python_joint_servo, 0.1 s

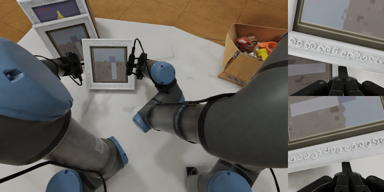R joints -44 -110 -131 16 78 -45, 544 48 117, 63 36 -69, 77 -20 60, 0. L joints -51 -98 -138 -5 56 112, 546 338 121, 66 -17 -73, -75 -20 -64, 0. Camera 72 0 745, 43 2 -91, 1 -100 -1
right.servo_j([-0.759, -1.913, -2.283, 0.273, 1.361, -0.788])
right.gripper.move(0.000)
left.servo_j([-0.884, -1.719, -2.400, -0.085, 0.981, 1.951])
left.gripper.move(0.000)

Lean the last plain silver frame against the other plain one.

right.servo_j([-0.726, -2.010, -2.215, 0.429, 1.347, -0.907])
left.servo_j([-0.772, -1.765, -2.468, 0.150, 0.882, 1.917])
